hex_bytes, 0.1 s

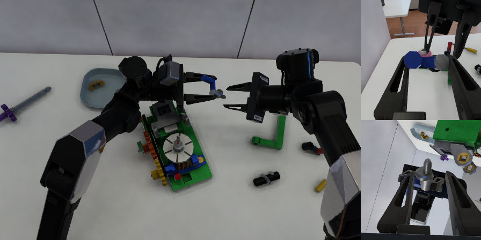R 119 704 343, -74 59 31, -17 28 -94, 38. L 72 697 366, 100 -5 0, 1 7 -100, 44. Camera 894, 0 93 38, 100 0 0

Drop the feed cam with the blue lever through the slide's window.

7FD7F07D8800800800992800800800800800800FFF
